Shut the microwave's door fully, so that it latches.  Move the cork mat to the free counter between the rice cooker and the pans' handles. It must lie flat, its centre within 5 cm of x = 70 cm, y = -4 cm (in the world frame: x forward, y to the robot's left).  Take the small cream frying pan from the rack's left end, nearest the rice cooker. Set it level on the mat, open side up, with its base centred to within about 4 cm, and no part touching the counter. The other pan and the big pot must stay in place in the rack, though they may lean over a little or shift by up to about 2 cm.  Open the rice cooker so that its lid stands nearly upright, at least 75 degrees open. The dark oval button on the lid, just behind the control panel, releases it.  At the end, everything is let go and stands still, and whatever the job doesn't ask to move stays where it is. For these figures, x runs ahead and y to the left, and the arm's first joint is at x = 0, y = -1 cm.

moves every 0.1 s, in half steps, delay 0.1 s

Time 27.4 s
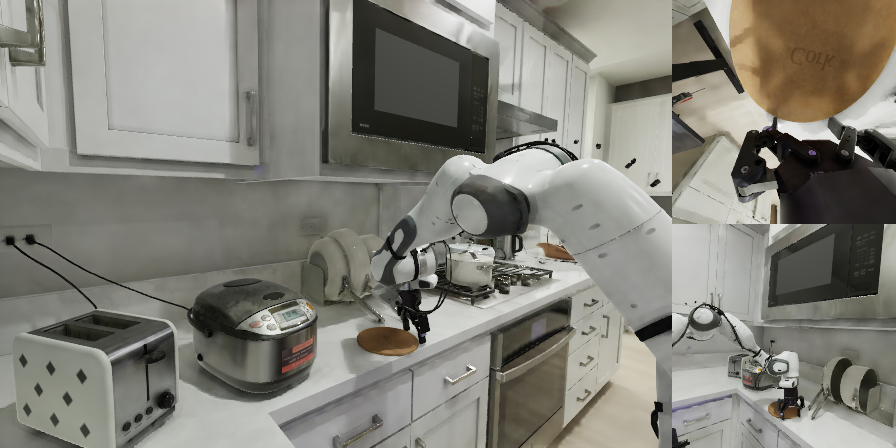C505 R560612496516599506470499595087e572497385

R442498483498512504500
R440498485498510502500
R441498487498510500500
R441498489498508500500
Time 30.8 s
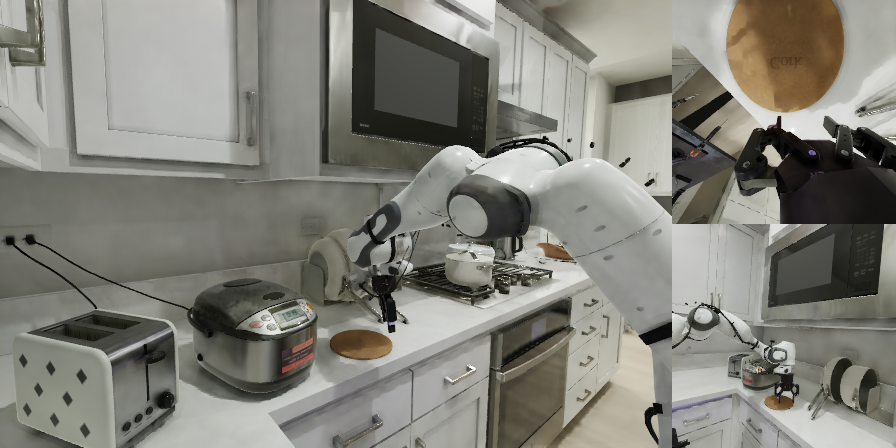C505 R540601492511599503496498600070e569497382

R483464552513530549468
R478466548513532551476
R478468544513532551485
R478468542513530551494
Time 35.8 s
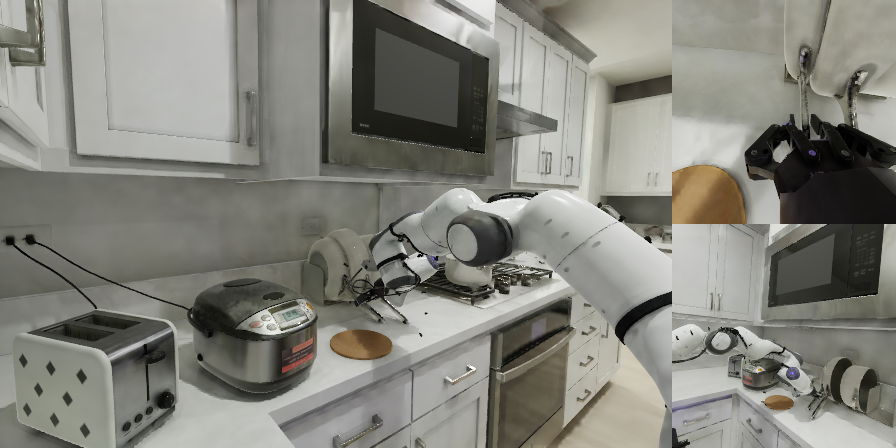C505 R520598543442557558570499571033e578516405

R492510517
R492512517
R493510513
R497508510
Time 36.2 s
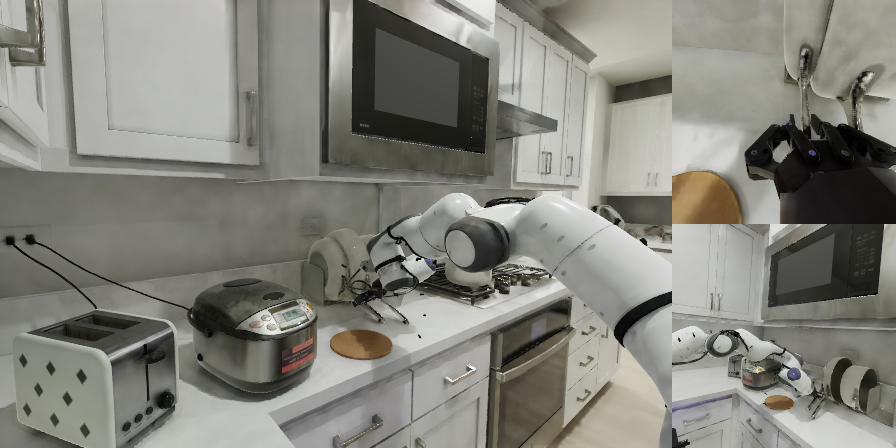C505 R519600544442557558570499571033e577519406

R501506506
R503504506498502500467
R502504504498502500467
R502502504498500500470
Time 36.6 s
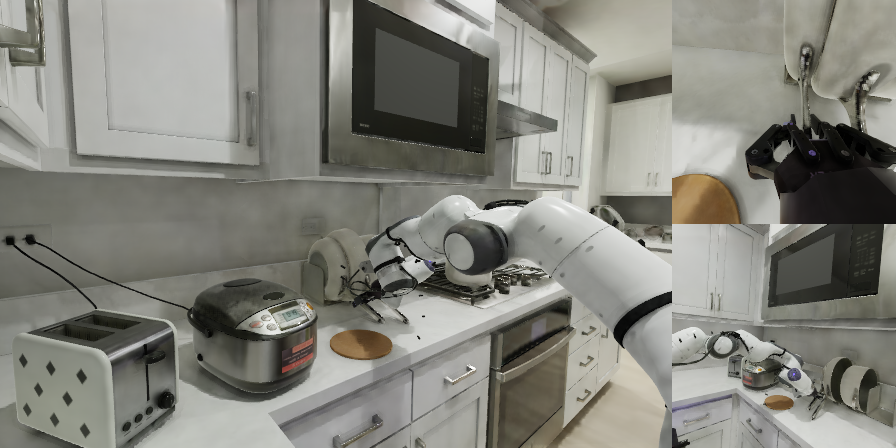C505 R518600545442557558570499571025e577520406

R500502502498500500480
R498502500498500500488
R498502500498500500488
R498502500498500500488
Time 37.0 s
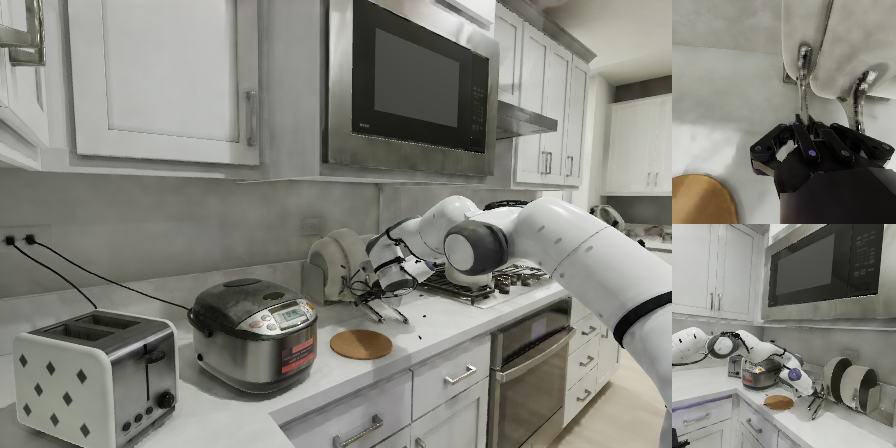C505 R519600545442558558570499571012e577520406

hold
hold
hold
hold
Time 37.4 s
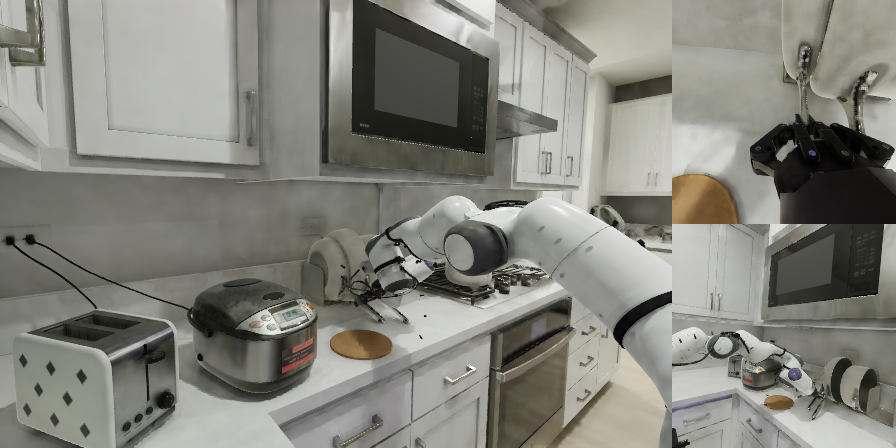C505 R519600545442558558570499571012e577520406

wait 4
R505478489
R512454481500502502490
R518430474
R521406468500504504490
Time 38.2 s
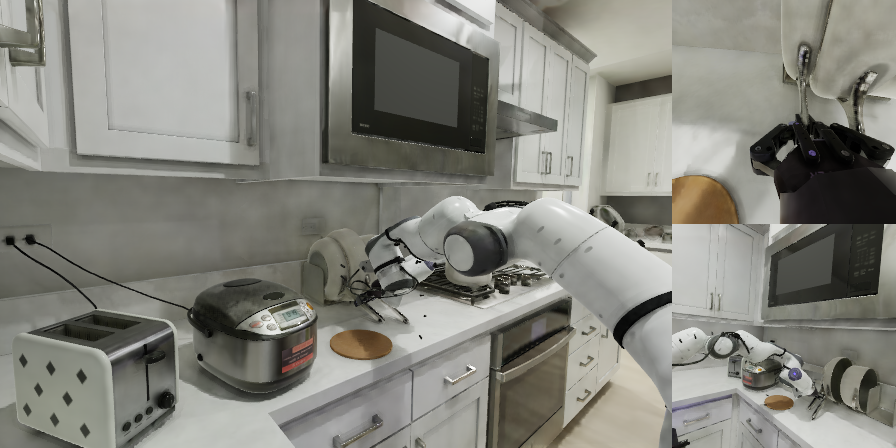C505 R519600546443558558571500571013e577520406

R523382464500504504490
R525366464501504506490
R523360464501506506490
R521362464501506506490
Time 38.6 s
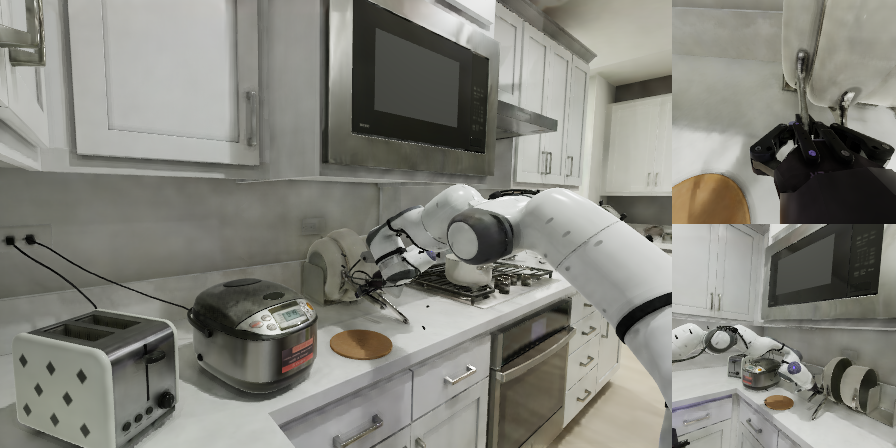C505 R519590544443557559572500570012e578514403

R517366468501506506490
R513372471501506506490
R512374473501504506490
R508374477501504506490
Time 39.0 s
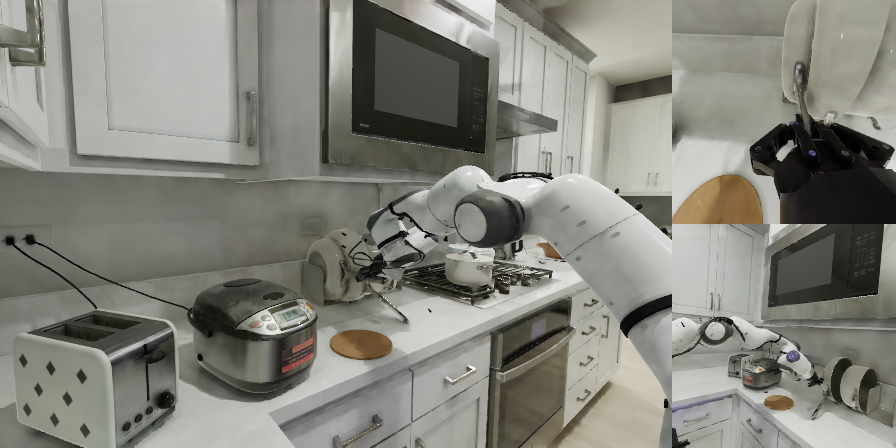C505 R520575543443556560573502568012e579506399

R506372477501504506490
R504364480501504506490
R502370482505504508490
R502378484507504509490
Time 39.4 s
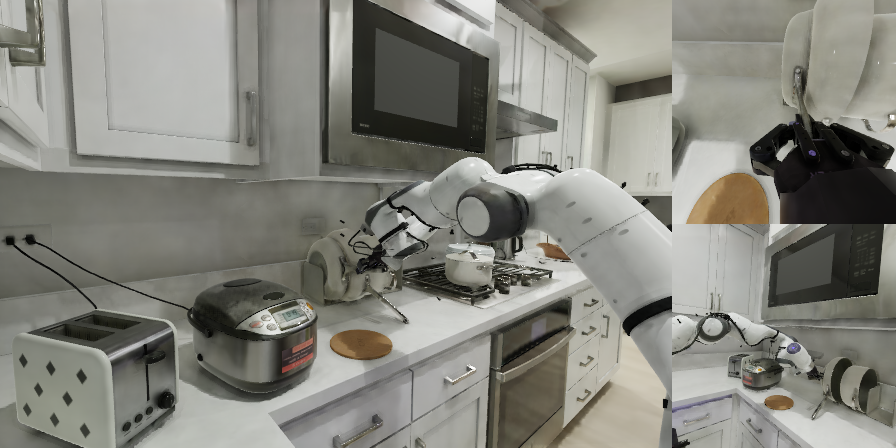C505 R520568543444559559574503567012e579503397

R503388486509502511490
R505394486511502511490
R505396487511502511490
R505398487511502511490
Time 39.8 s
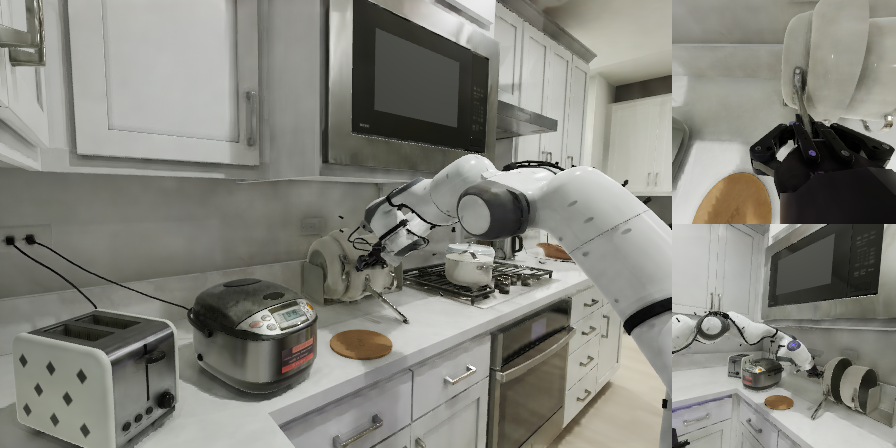C505 R520566542445559559575504566012e579502396

R503400488511502509490
R503408492511500509490
R501422494511500507490
R502448496506500503490
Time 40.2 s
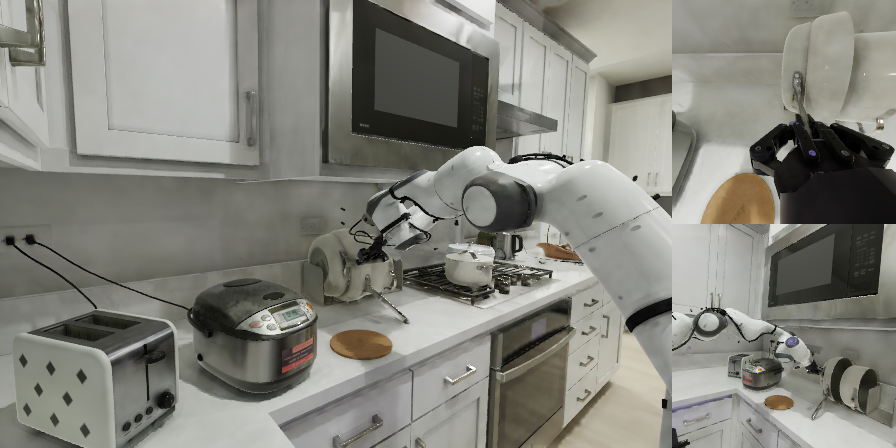C505 R520559541444556560575505566012e581499394

R498470500
R496492502
R496510504
R495514507
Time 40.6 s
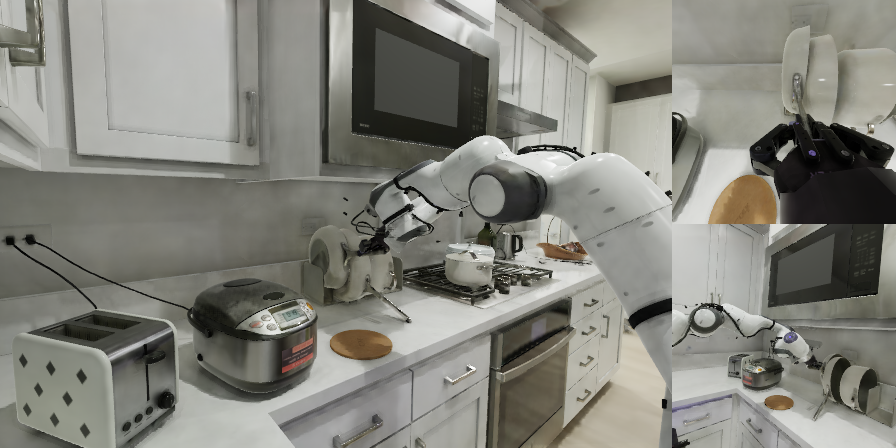C505 R521552540443554562575505566012e582495391

R495512507
R497512508
R497510508
R497508508
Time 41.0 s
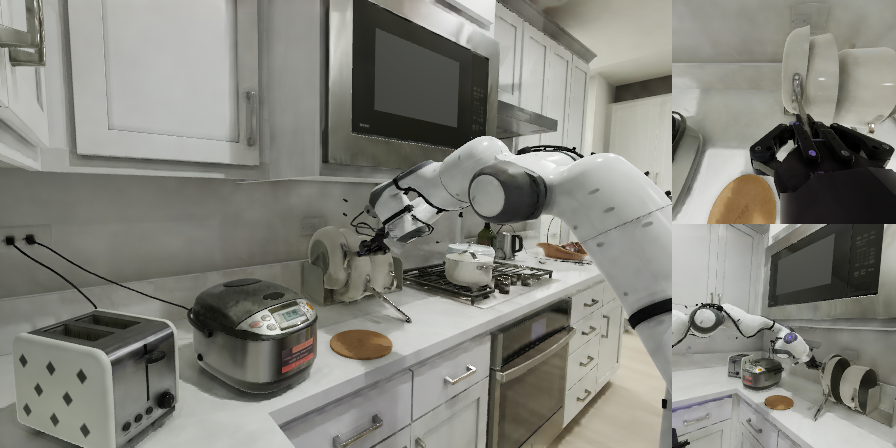C505 R521553540443554562575504566012e582495391

R497504508
R497498508
R497496508
R497496506
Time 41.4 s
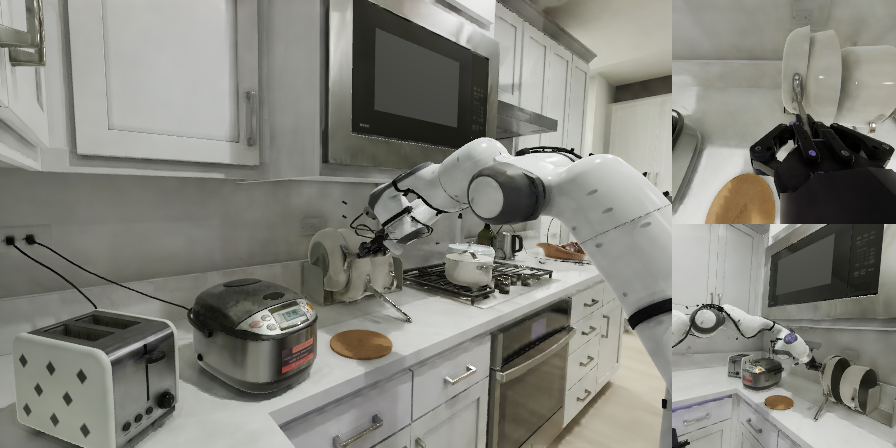C505 R520554540443555562575503566012e582496392

R512496481
R528496453
R529498449
R545496423
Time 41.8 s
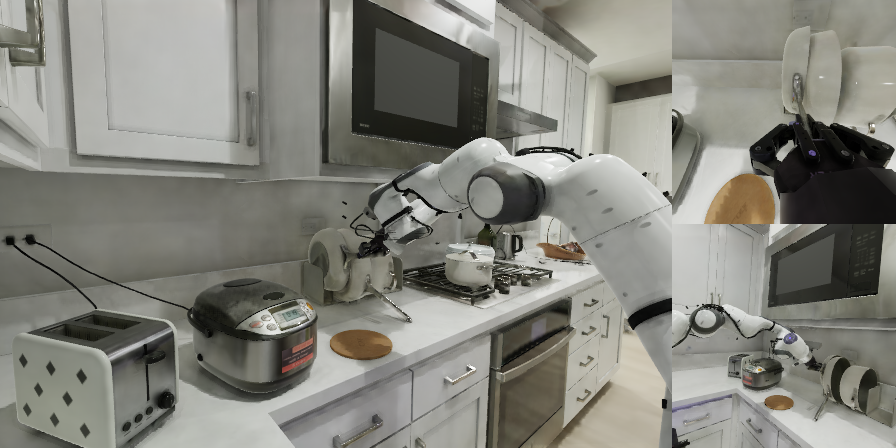C505 R521554539443554562575503566012e582495391

R555496404
R554494407
R560490394
R564490386
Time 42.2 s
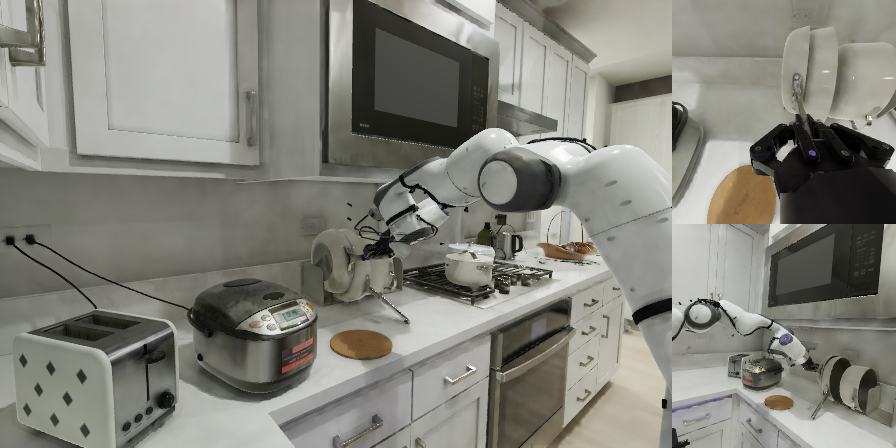C505 R525555533443554562575503566012e585490387

R557492396
R560492390
R562492386
R553492399
